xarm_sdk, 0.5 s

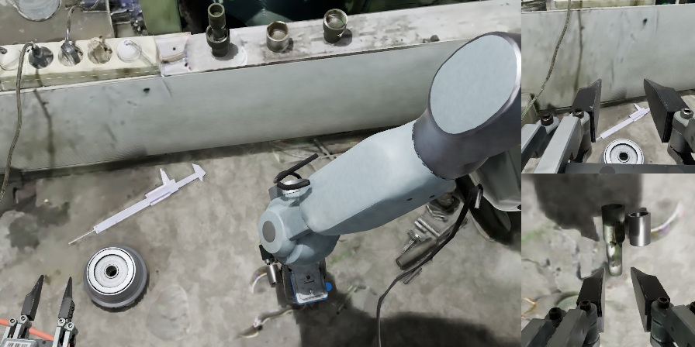R 391 -26 63, 16 0 -99, -4 100 0, 23. L 349 300 289, 94 -26 -21, -27 -96 1, 36. Camera 111 70 1201, 35 -7 -93, -19 -98 0
right.set_servo_cartesian([390.9, -25.7, 62.6, -179.9, 9.0, -178.0])
right.set_gripper_position(193)
left.set_servo_cartesian([348.9, 299.5, 288.9, 178.5, -77.8, -13.9])
left.set_gripper_position(302)

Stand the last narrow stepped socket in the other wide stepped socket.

right.set_servo_cartesian([391.7, -26.0, 36.3, -179.9, 9.0, -177.5])
right.set_gripper_position(184)
left.set_servo_cartesian([348.9, 299.5, 288.9, 178.3, -77.9, -13.7])
left.set_gripper_position(310)
